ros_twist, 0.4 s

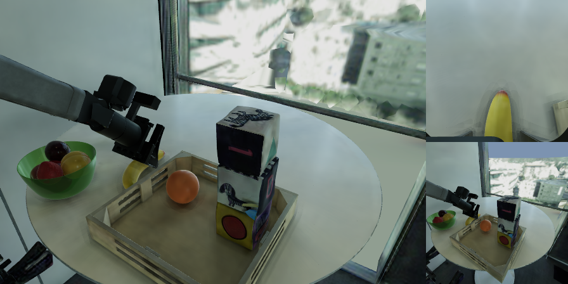R 571 79 15, 72 3 -70, 5 -100 1, 63. Camera 152 -406 433, 73 48 -50, 56 -83 2

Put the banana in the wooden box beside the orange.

twist: {linear: {x: 0.000, y: 0.000, z: 0.000}, angular: {x: 0.00, y: 0.00, z: 0.00}}
gripper: {position: 0.016}
